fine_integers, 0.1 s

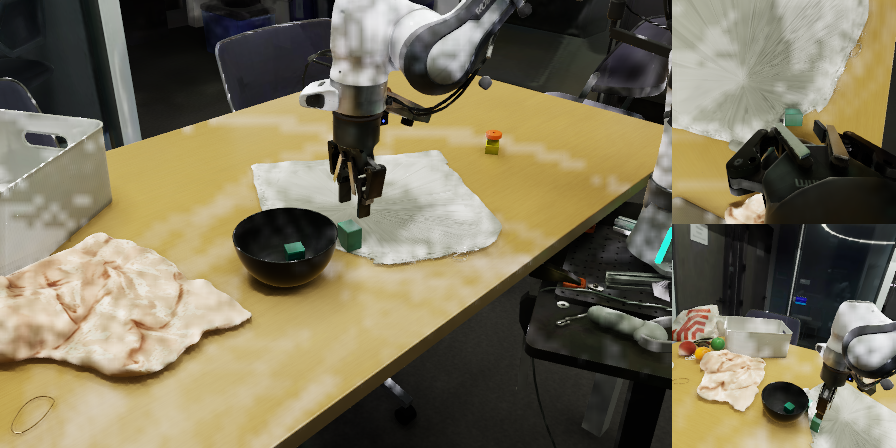R 497 313 86, 0 2 -100, -83 56 1, 56. Camera 122 1175 606, 37 -78 -51, -90 -43 0
49689,31255,8613,-14635,27695,235,5570

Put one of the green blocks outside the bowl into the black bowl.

50297,31565,7924,-14620,27839,-58,5641
